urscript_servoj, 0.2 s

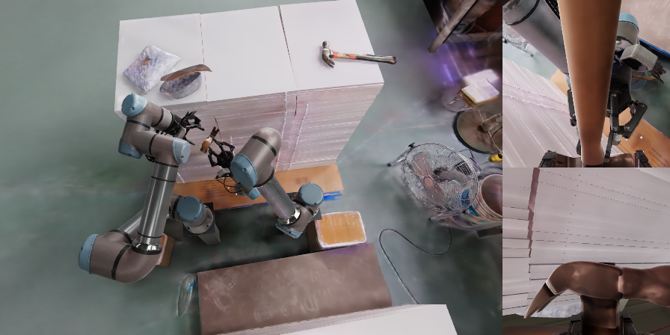R joints 137 -56 139 -287 -98 337, 258 150 977, 71 57 41, -48 82 -31, 34. L joints 68 -130 107 -82 -117 -65, 234 193 1093, 6 -51 -86, -63 65 -42, 65. Camera -340 44 2097, 38 -5 -92, -12 -99 0
servoj([2.3949, -0.9757, 2.4194, -5.0063, -1.7022, 5.8887]) # right
rq_move(157) # right
servoj([1.1845, -2.2716, 1.8670, -1.4385, -2.0445, -1.1416]) # left
rq_move(67) # left

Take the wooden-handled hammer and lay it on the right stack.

servoj([2.3974, -0.9969, 2.4155, -4.9958, -1.7093, 5.8872]) # right
rq_move(255) # right
servoj([1.1868, -2.2705, 1.8735, -1.4415, -2.0529, -1.1469]) # left
rq_move(68) # left
